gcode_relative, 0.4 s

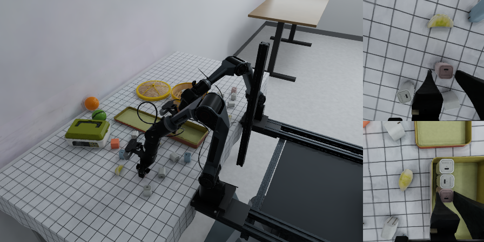R 288 54 45, 32 -2 -95, -6 -100 0, 29. L 275 340 37, 27 8 -96, 23 -97 -2, 54. Camera -213 932 875, 37 -70 -61, -88 -47 1

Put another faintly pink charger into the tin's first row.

T1 G91 G1 X-0.1 Y0.2 Z0.7 A0.0 B0.1 C0.3 S17.4
T2 G91 G1 X-0.1 Y0.1 Z-1.3 A-0.1 B0.1 C0.2 S17.1
